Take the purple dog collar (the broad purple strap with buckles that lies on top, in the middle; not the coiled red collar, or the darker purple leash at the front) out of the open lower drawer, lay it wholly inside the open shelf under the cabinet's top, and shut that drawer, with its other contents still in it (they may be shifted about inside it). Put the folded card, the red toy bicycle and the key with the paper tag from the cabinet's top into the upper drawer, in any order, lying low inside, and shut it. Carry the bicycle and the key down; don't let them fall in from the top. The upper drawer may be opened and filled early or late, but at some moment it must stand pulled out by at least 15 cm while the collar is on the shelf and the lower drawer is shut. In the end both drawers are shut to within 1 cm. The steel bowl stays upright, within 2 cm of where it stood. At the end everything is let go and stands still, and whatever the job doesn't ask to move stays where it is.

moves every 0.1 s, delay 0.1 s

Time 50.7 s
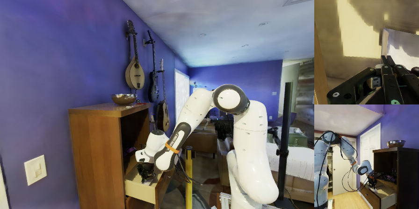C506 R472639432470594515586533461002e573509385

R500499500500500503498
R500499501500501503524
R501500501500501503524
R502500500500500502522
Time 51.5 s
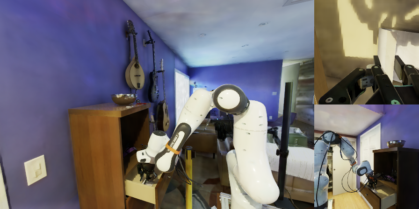C506 R472640432467593515585536460026e573509385

R500498500
R500498500
R500498500
R500498500
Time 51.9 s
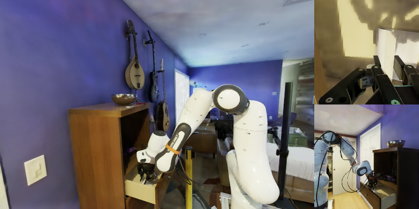C506 R472640432467593515585536460026e573509385

R500498500
R500498500
hold
hold
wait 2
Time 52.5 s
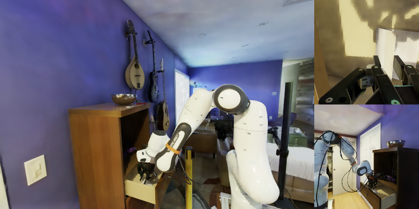C506 R472639432467593515584536461026e574509385

hold
R508479496
R516457493
R522437491498504500500
R526423490497509501500
R527418494495514502500
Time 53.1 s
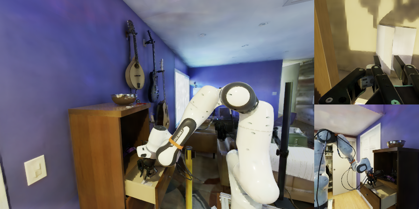C506 R473629431467593514584536460026e583508383

R527418497494518502500
R524421506493521502500
R521423514493523502500
R516425523493524502508
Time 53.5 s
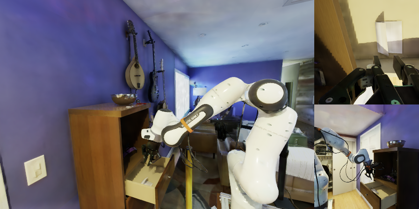C506 R480606430465593512576536446026e605508379

R513428528492525502508
R510429530491525502511
R509430532491526502500
R508430533491526502507
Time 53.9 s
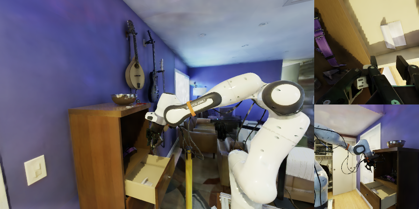C506 R485584437464592512561533428037e614510375

R507430534491526502500
R507430534491526502507
R507430535490526501505
R506431536490527501508
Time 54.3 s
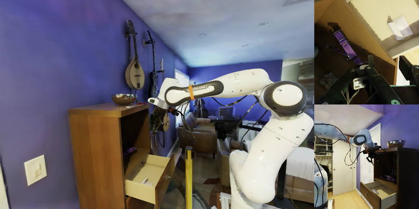C506 R489563445462592512542529414044e615510374

R505432538490527501500
R502433540490527501509
R500434541489527501506
R493439542489526500507
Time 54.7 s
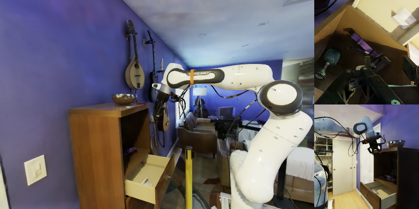C506 R494541453460591512520521404054e612509374

R486444543490526500500
R474455545490525499500
R464463547491525499500
R457474546491522498500
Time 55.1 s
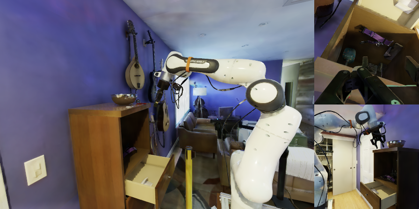C506 R493524462458590512498512401059e603507378

R455483543493520498500
R458490538494517497500
R468496529496513497500
R473497525497512497500
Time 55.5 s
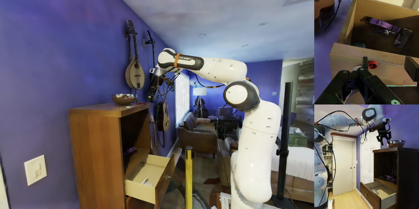C506 R484517471458590511483505401059e588507386

R477497522497511497500
R480497520497510498500
R481499519497509498500
R482501518497509497500
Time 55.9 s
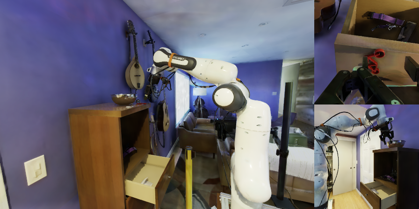C506 R479515475458590512478503403059e580508390

R483503517497509497500
R483504517498508497500
R484505517498508497500
R485505516498508497500
